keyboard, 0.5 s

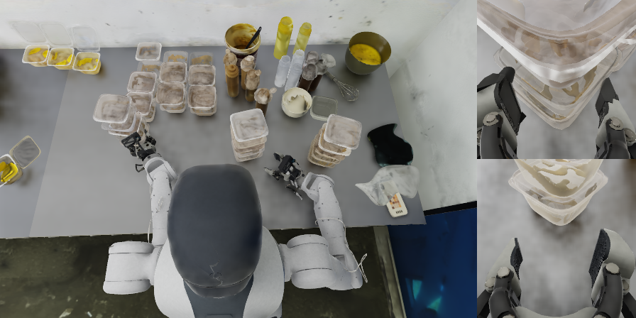R 143 1060 354, -81 21 55, 56 0 83, 76. L -440 1003 451, -59 20 78, 79 0 61, 76. Camera 1114, 0 94 33, 100 0 0

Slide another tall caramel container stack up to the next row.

R> a27 r1 w19 x1 L> d8 r10 s44 e9 l1 z44
